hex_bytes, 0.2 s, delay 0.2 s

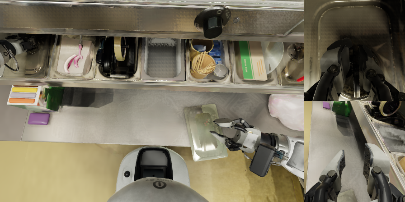R 188 451 37, -94 10 33, 27 -40 88, 28. L -470 501 381, 6 62 78, 100 -3 -5, 9. Camera 762, 0 97 26, 100 0 0

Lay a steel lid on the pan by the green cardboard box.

800800800800800800C577EF8168298257EA826FFF
